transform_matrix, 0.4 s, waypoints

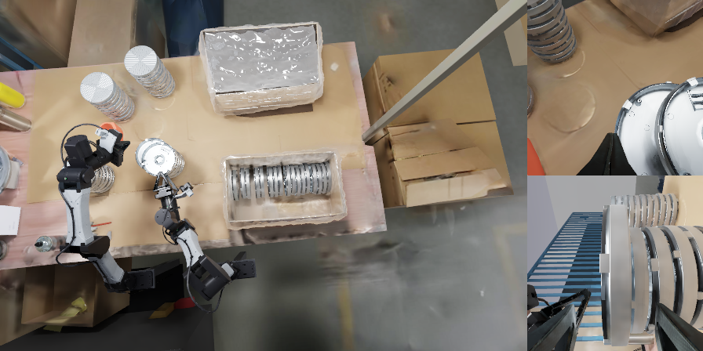R 415 -17 234, 99 16 -2, -2 -2 -100, 58. L 546 101 290, 59 -47 -66, -61 -79 2, 0. Camera 191 -389 1317, 17 -2 -98, -10 -100 0
right matrix: 0.161 -0.017 0.987 0.415 -0.987 -0.018 0.160 -0.017 0.015 -1.000 -0.019 0.234; gripper: 0.058
left matrix: 0.529 -0.609 0.591 0.546 -0.390 -0.793 -0.468 0.101 0.754 0.017 -0.657 0.290; gripper: 0.000

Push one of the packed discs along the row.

right matrix: 0.173 -0.014 0.985 0.423 -0.985 -0.008 0.173 -0.013 0.005 -1.000 -0.015 0.237; gripper: 0.042
left matrix: 0.525 -0.602 0.602 0.545 -0.387 -0.799 -0.461 0.102 0.758 0.009 -0.652 0.295
